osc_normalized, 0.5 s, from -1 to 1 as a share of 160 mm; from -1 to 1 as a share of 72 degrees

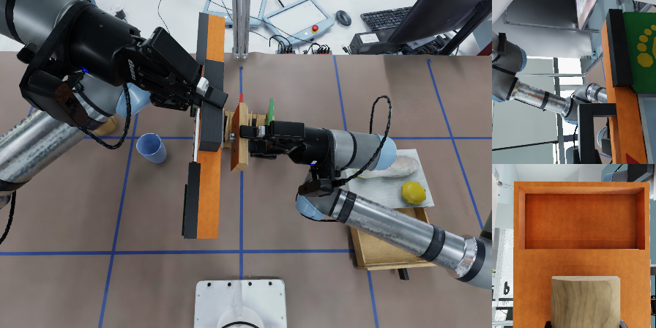R 391 -2 416, 0 97 24, -10 -24 97, 66. L 380 29 549, -33 -90 -30, 10 28 -95, 15. Camera 191 -3 820, 35 -2 -94, -2 -100 2

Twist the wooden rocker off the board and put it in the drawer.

[0.001, -0.056, -0.016, 0.000, 0.000, 0.000, 0.39, 0.000, 0.000, 0.000, 0.000, 0.000, 0.000, 1.00]
